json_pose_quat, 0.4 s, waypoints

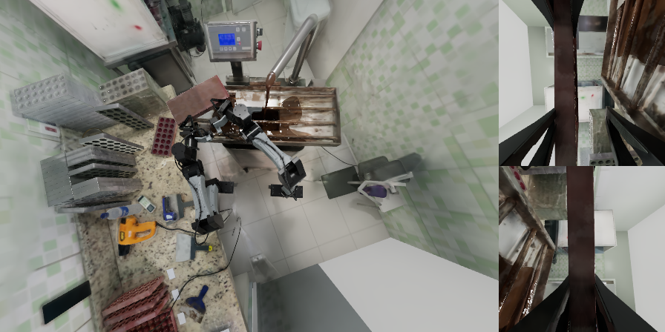R 403 198 346, 54 84 -4, 3 3 100, 24. L 316 299 326, 100 5 -6, -6 -2 -100, 64. Camera 42 -7 957, 12 4 -99, 6 -100 -3
{"right": {"position": [0.403, 0.198, 0.346], "rotation": [0.192, 0.204, 0.691, 0.666], "gripper": 0.024}, "left": {"position": [0.316, 0.299, 0.326], "rotation": [0.491, -0.532, 0.496, -0.478], "gripper": 0.064}}

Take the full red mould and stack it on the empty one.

{"right": {"position": [0.404, 0.198, 0.349], "rotation": [0.193, 0.200, 0.688, 0.671], "gripper": 0.000}, "left": {"position": [0.330, 0.302, 0.344], "rotation": [0.507, -0.517, 0.491, -0.485], "gripper": 0.065}}
